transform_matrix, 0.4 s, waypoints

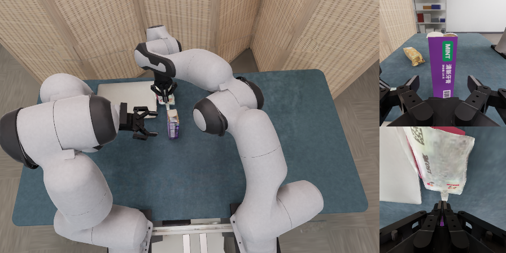R 551 84 67, -51 -2 -86, 9 -100 -3, 1. L 396 122 128, 1 -94 -34, -100 0 -1, 85. Camera -44 -3 1078, 40 -2 -92, -7 -100 -1
right matrix: 0.857 0.087 -0.509 0.551 0.089 -0.996 -0.019 0.084 -0.508 -0.029 -0.861 0.067; gripper: 0.001
left matrix: -0.004 -1.000 0.006 0.396 -0.336 -0.004 -0.942 0.122 0.942 -0.006 -0.336 0.128; gripper: 0.085

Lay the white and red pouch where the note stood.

right matrix: 0.862 0.094 -0.497 0.555 0.081 -0.996 -0.048 0.079 -0.500 0.001 -0.866 0.066; gripper: 0.000
